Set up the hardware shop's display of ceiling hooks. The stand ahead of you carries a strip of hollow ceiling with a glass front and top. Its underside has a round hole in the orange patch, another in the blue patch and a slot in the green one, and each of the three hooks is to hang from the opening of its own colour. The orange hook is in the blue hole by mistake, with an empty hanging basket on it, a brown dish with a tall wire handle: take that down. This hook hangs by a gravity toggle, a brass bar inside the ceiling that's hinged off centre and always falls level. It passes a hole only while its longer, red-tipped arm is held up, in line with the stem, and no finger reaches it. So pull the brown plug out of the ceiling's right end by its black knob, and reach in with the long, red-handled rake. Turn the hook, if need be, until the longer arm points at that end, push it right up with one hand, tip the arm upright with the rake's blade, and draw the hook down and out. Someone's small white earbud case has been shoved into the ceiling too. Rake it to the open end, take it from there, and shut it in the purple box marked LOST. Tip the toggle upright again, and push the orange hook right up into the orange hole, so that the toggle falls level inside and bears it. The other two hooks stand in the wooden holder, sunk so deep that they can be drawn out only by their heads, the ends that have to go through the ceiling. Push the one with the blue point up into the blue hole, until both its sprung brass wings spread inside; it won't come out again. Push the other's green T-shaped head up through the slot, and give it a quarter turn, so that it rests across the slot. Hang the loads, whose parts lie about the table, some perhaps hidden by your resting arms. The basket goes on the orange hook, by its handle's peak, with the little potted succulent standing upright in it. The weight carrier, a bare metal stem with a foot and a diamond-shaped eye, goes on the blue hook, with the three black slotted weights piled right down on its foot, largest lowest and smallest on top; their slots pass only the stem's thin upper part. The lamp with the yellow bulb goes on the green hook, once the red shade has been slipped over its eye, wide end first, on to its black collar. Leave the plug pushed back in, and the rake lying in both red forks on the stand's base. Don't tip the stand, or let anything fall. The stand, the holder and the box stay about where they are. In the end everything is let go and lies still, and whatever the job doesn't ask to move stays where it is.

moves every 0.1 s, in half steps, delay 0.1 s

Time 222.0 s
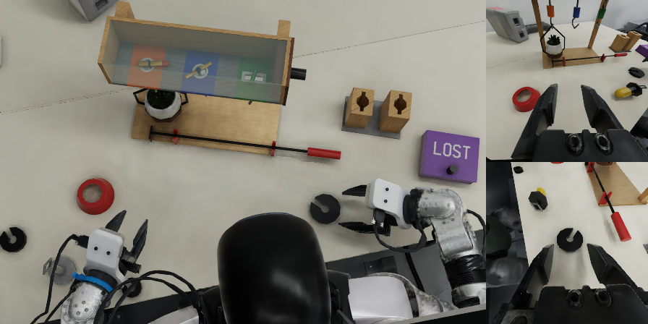C575 R545761300419558511514501599049e587725249 L458743294532539586594502465033e440704215

R508502501
R506502501
R504502501
hold
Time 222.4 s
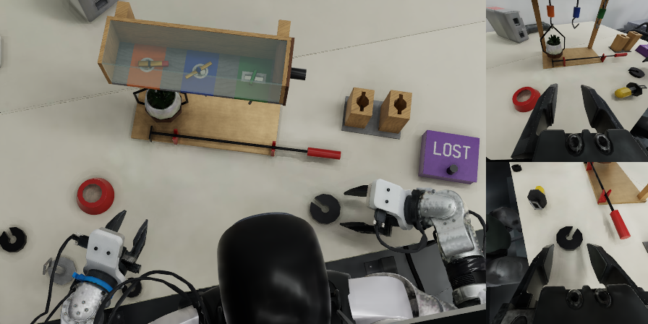C575 R546762300420558512515501599049e587725249 L458743294532539586594502465033e440704215

hold
hold
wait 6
R489510502500498500524
R477520504500498500524
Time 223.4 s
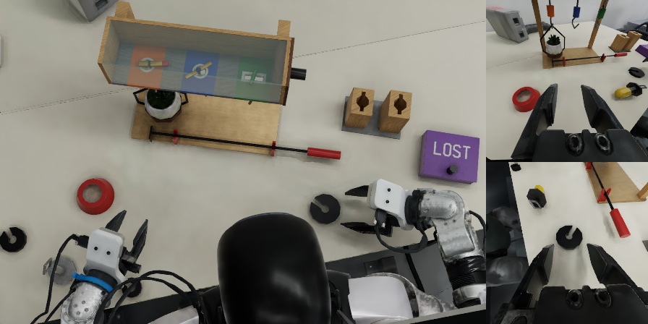C575 R546762300420559512516501599054e587725249 L458743294532539586594502465033e440704215

R479518503498498502514
R480520499
R480520501
R477520502
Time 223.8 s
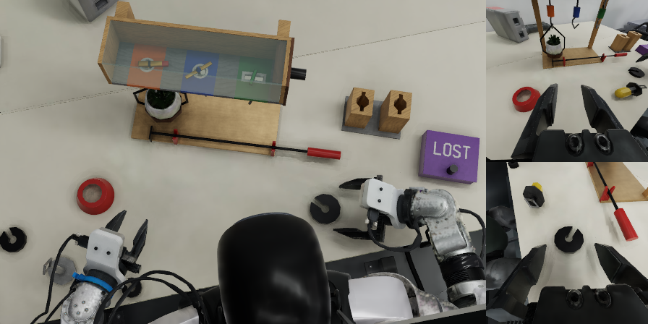C575 R543765301420559512515501599072e586727250 L458743294532539586594502465033e440704215

R484514499
R486512498
R486512500
R482512501500498502500
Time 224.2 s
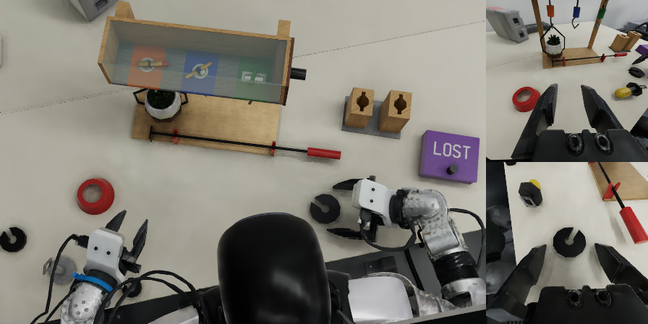C575 R541767301420559511515502599072e585729251 L458743294532539586594502465033e440704215

R482512501
R482512501
R488508500
R492506499
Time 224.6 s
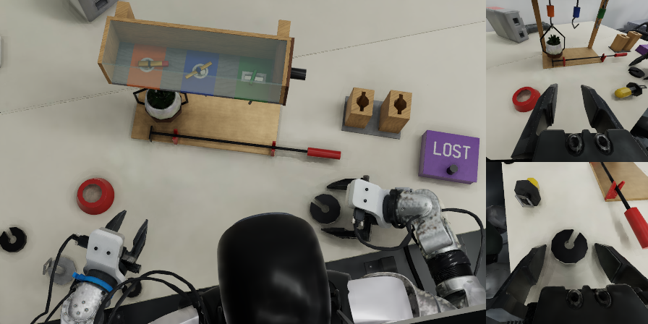C575 R538769301420558511515501599072e584730252 L458743294532539586594502465033e440704215

R494502497
R494502497
R496502497
R494502497
R494502497
R494502497
R494502497
R494502497
R496502497
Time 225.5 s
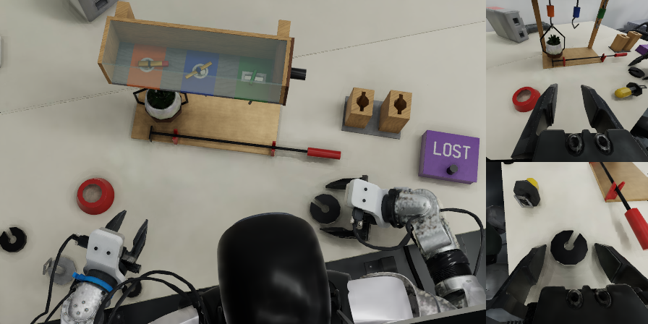C575 R538769302419558511515501599072e584730252 L458743294532539586594502465033e440704215

R498502498
hold
hold
R500502498498498500460
R500502498498498500460
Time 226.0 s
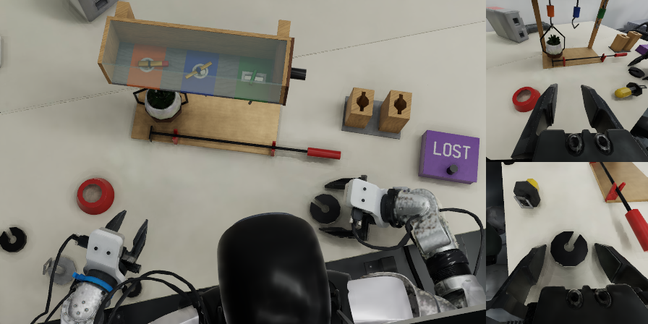C575 R538769302419558511515501599066e584731252 L458743294532539586594502465033e440704215

R500502498498500500460
R502502498500500498460
R502502498500500498460
R500502498500500498460
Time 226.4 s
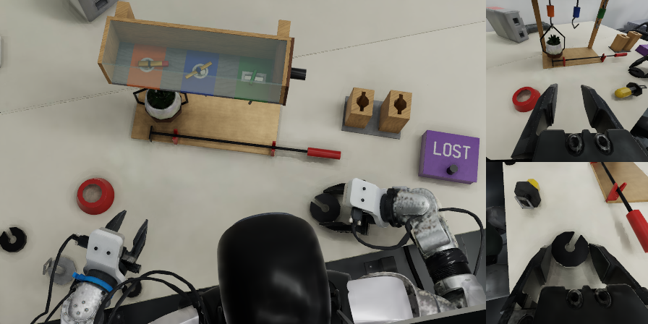C575 R537769302419558511514501599054e584731252 L458743294532539586594502465033e440704215

hold
hold
hold
hold
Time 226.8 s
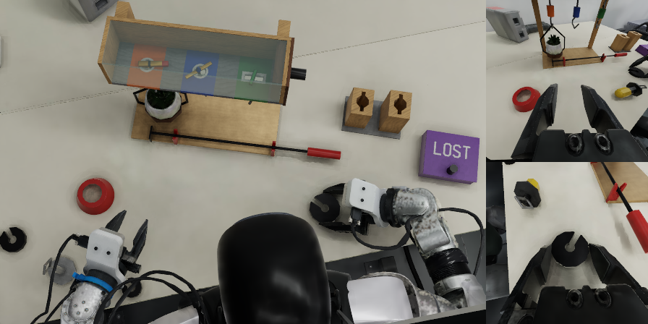C575 R537769302419558511514501599054e584731252 L458743294532539586594502465033e440704215

hold
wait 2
R500476498
R498448500
R470438509500506502490
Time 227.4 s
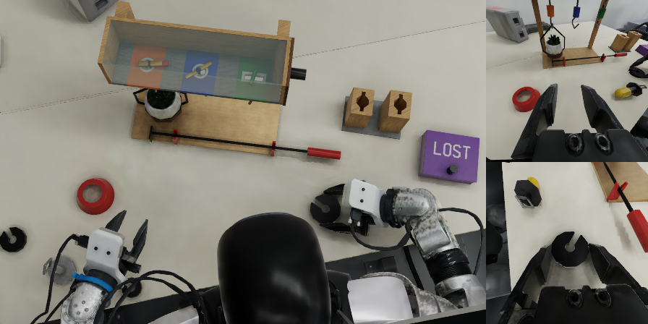C575 R538768301421561510514502599054e584730252 L458743294532539586594502465033e440704215

R436436522505510509490
R440458519503508507490
R435476516501508506490
R424488516501510504490
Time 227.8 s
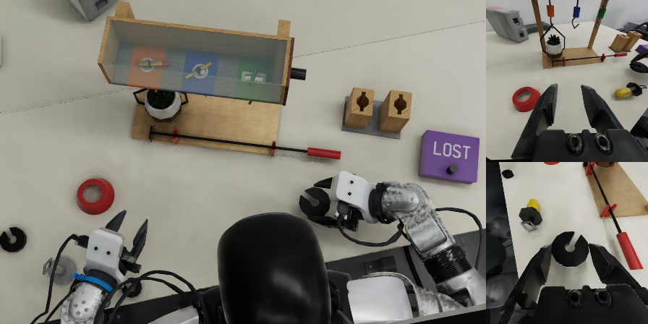C575 R531761303422561514519502598054e585729254 L458743294532539586594502465033e440704215

R414490517501512506490
R413494514501512504490
R413496514499512504490
R413494514500510502490
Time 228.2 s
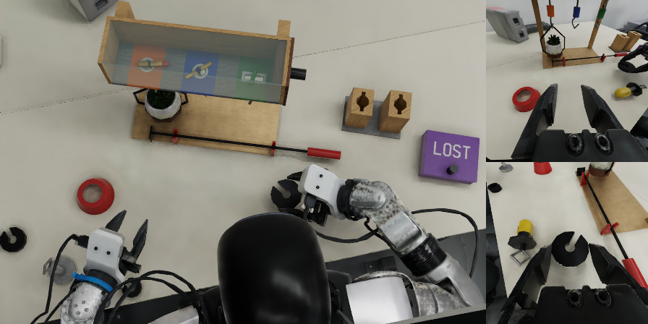C575 R518761307423560521527501596054e580735261 L458743294532539586594502465033e440704215

R415496513500510500490
R415496513502510500490
R417498515502510502490
R420498518502510500490
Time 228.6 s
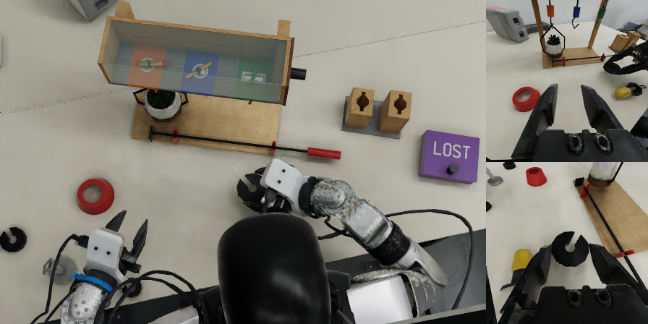C575 R503761309424559526534502594054e569742268 L458743294532539586594502465033e440704215

R428500517502510500490
R435498514502508500490
R458494509
R466500509504502501490
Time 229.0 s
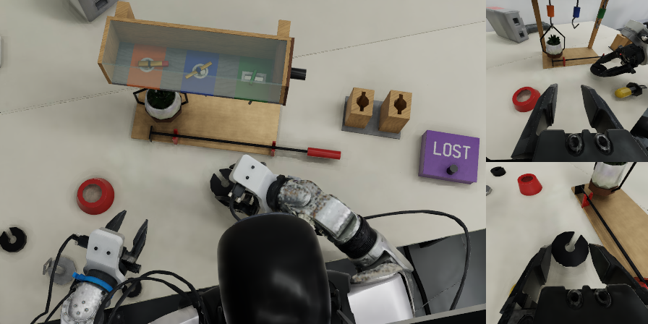C575 R492762312427561531541502591054e558745273 L458743294532539586594502465033e440704215

R468504509504502503490
R468498507505500505490
R475496506505498507490
R481498505507498505490
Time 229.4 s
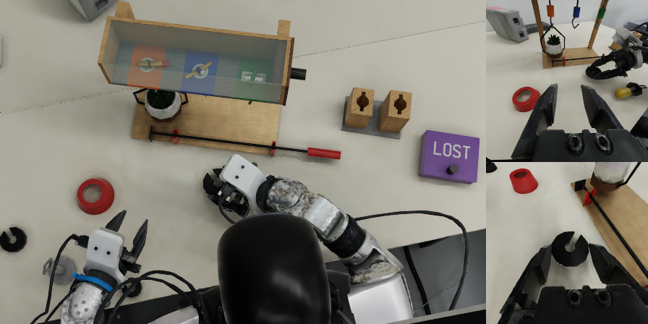C575 R489765313429562533543502590054e555746273 L458743294532539586594502465033e440704215

R481500503505498507490
R484502501505498507490
R484500501505496507490
R484500501505496507490
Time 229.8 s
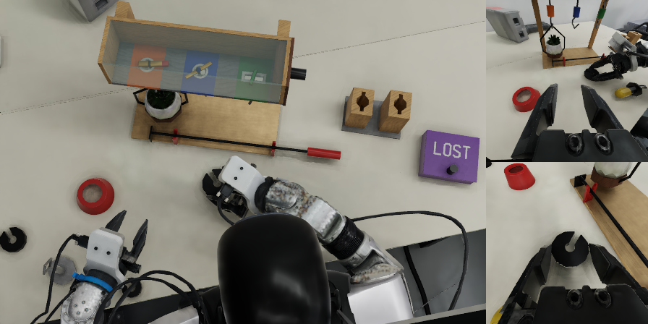C575 R489768313429562534544501590054e555746272 L458743294532539586594502465033e440704215

R484498499503496507490
R484494499503496507490
R488492498
R488492496
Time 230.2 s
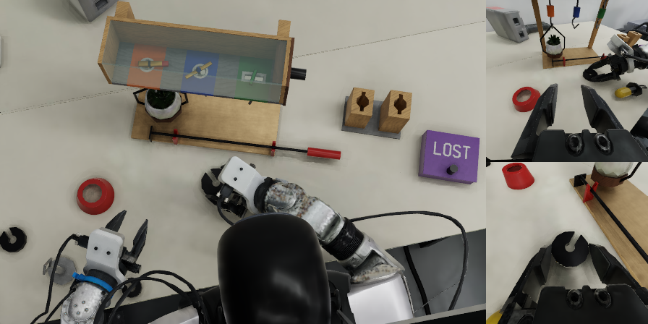C575 R488769314428560535544501590054e556746271 L458743294532539586594502465033e440704215

R488492496
R488492496
R490492496
R490492496
R488492496
R488492496
R488492496
R488492496
R488492496
R490492496
R490492496502496502514
R490492498502498502514
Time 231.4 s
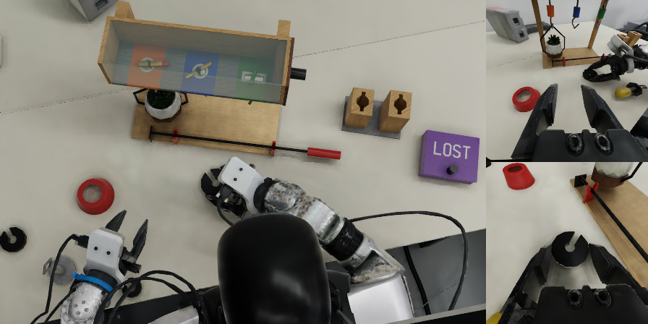C575 R488769314428560535543500590054e556746271 L458743294532539586594502465033e440704215

R490492498502498502513
R492492499
R492492499
R492492499
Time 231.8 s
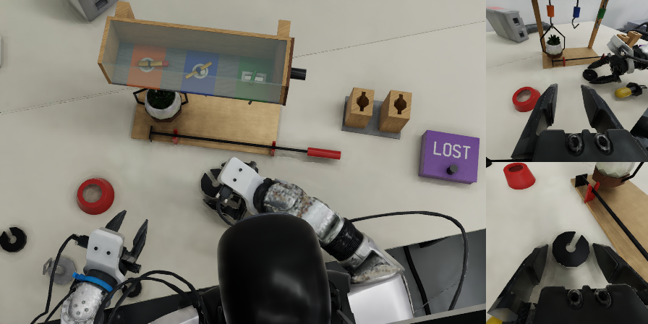C575 R488769313428560534543501590067e556746271 L458743294532539586594502465033e440704215

R492492499
R492492499
R492492501
R511474492
R531454483
R549440471503496507500
R556442464503494509500
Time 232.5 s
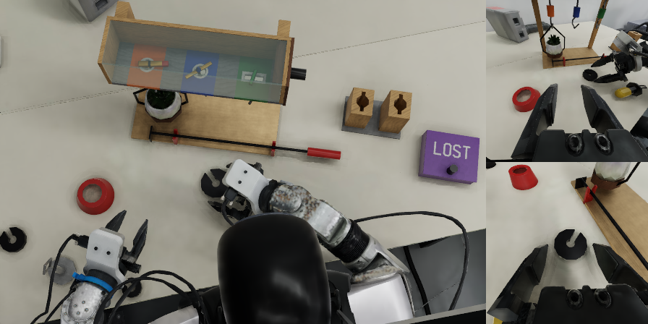C575 R492766312428560534543499590067e559746270 L458743294532539586594502465033e440704215

R561452459504490513500
R560458457507488519500
R555462460509486522500
R550462464509480522500
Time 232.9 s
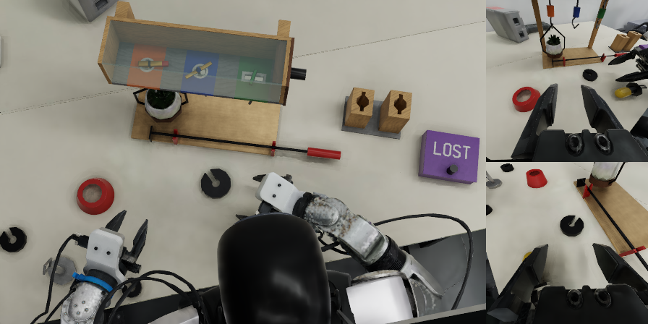C575 R504761304424557531539501592067e571742262 L458743294532539586594502465033e440704215

R550464465507476519500
R547476461506472515500
R539488462504474511500
R532496465505478509500
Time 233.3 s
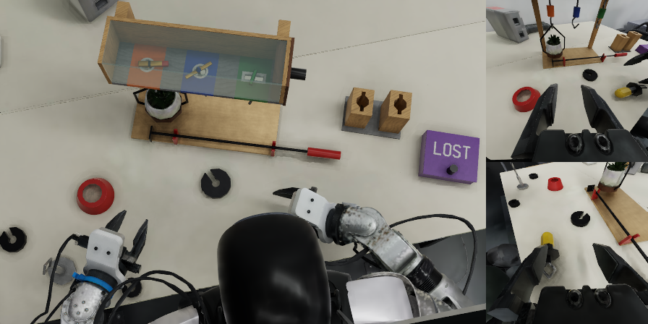C575 R513758296416550520525503597067e581734252 L458743294532539586594502465033e440704215

R526498474503484505500
R522502479504488503500
R517504482504490501500
R515506484502492500500
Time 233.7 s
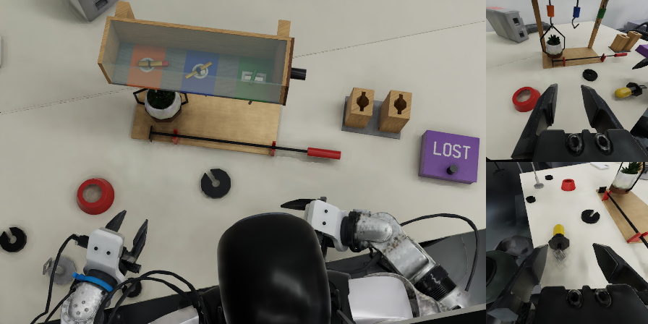C575 R517758291413547512515502599067e584730248 L458743294532539586594502465033e440704215

R514506486502492500500
R512506488502494500500
R512506488502494500500
R512506486
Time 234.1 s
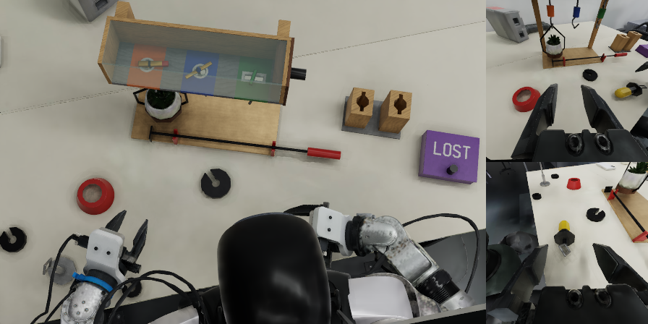C575 R519759288412547508510501599067e584728246 L458743294532539586594502465033e440704215

R512504488500496500500
R509502493
R506500499
R506500501
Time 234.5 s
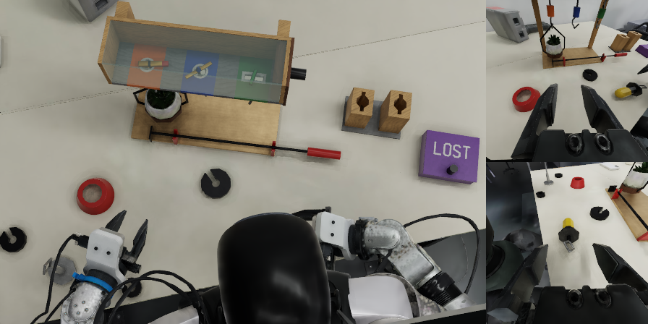C575 R520760286412547506508501600067e584728245 L458743294532539586594502465033e440704215

R506502501
R506502501
R504500501
R504500501
R504500501
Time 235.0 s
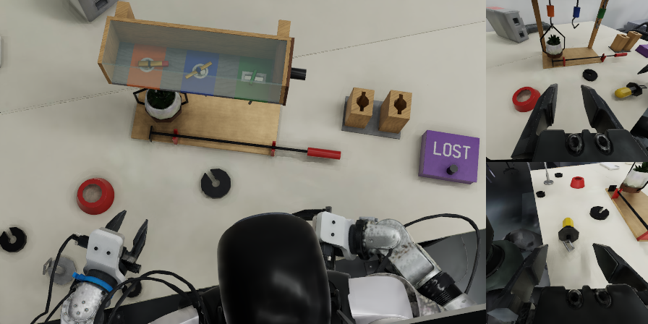C575 R520760286412547506508501600067e584728245 L458743294532539586594502465033e440704215

R504500501
R504500501
R504500501
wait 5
R484508499500500500494
R469518501500500500494
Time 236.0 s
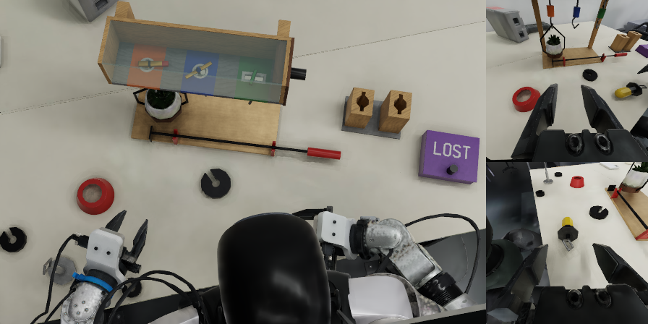C575 R520760286412547506508501600066e584728245 L458743294532539586594502465033e440704215

R472518500
R474522498
R476520500
R471520501
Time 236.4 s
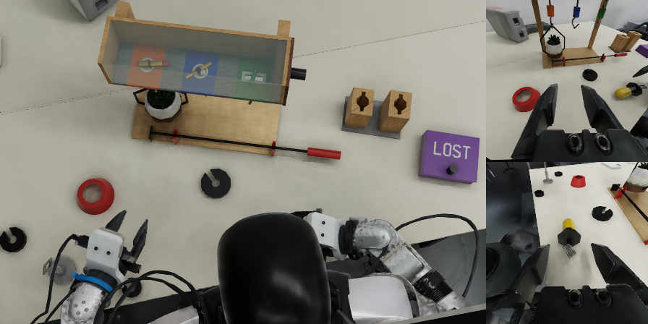C575 R515762287412546506508501600062e583731246 L458743294532539586594502465033e440704215

R482516499
R484512497
R484510499
R482510499
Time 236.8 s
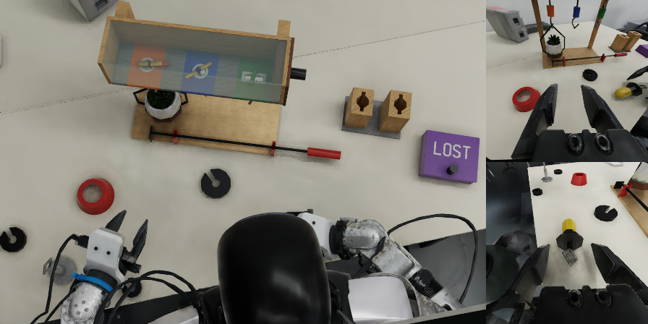C575 R512765287412547506508501600062e581734248 L458743294532539586594502465033e440704215

R482512499
R484512499
R484510501
R488506500
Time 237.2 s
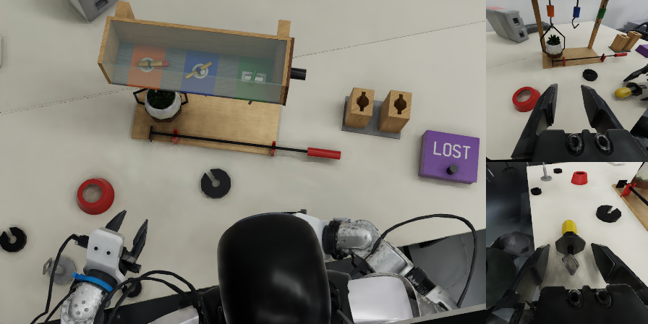C575 R510766287412547506508502600062e579735249 L458743294532539586594502465033e440704215

R492504499
R496502497
hold
R496498499
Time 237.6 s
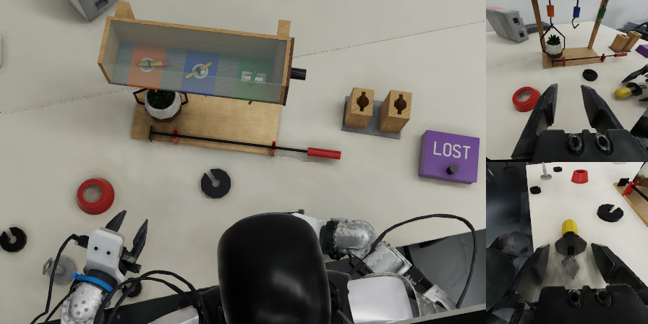C575 R509767287412547506508502600062e579736249 L458743294532539586594502465033e440704215

R496498499
R496498499
R496500499
R496500499
R496500499
R496498499
R496498499
R496498499
R496498499502500500460
R496498499502500500460
R496498499500498500460
R496498499500498500460
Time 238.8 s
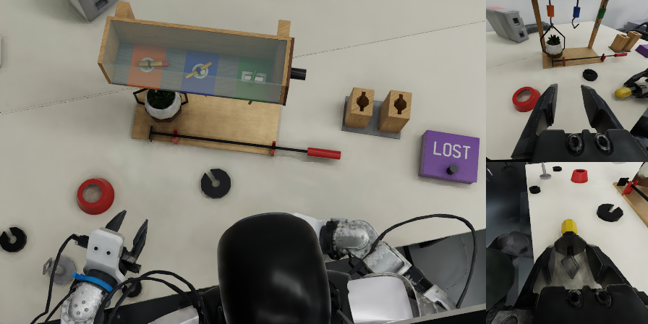C575 R509767287412547507508501600041e579736249 L458743294532539586594502465033e440704215

R496498497500498500460
R496498497500500500460
R496498497
R496498497
